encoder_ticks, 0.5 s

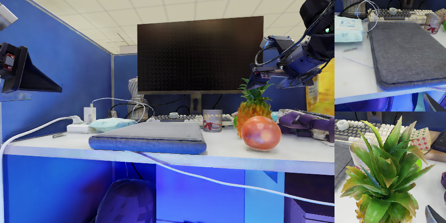R joints -1 73 34 20 -10 -3, 402 -289 159, 92 14 -36, 14 -99 -1, 87. L joints -15 15 1 3 9 -4, 240 213 127, 89 -40 -21, -38 -92 12, 88. Camera -30 -18 99, 100 1 -2, 1 -100 0
2033,2880,2435,2275,1930,2013,87,1872,2219,2062,2083,2147,2000,88

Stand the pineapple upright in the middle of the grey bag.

2051,3004,2500,2353,1957,2024,88,1872,2219,2062,2083,2147,2000,88
